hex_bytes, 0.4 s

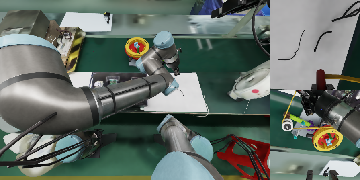R 285 221 372, -40 75 53, -90 -20 -40, 26. L 277 570 366, 53 85 5, -10 0 99, 15. Camera 753, 0 93 38, 100 0 0

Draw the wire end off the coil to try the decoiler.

800800800800800800B4681E75F7F68047F6812FFF
